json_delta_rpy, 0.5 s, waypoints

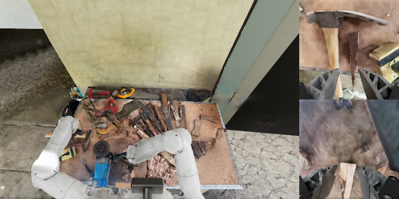R 271 122 43, 2 21 -98, 100 -10 0, 36. L 443 571 117, 10 29 -95, -99 1 -10, 32. Camera -56 -7 1174, 64 0 -77, 2 -100 1

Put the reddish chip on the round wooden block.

{"right": {"position": {"x": 1.2, "y": 0.5, "z": 30.6}, "rotation": {"roll": 0.0, "pitch": -0.1, "yaw": -0.1}, "grip": 0.47}, "left": {"grip": 0.42}}
